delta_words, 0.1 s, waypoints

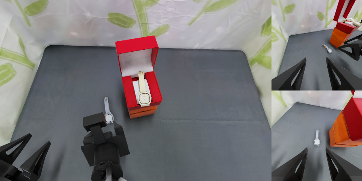R -87 426 58, -21 67 71, 96 0 28, 53. L -252 382 15, 32 40 86, 94 0 -35, 57. Base. Camera 552, 0 92 39, 100 -1 0

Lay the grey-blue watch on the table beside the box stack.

done
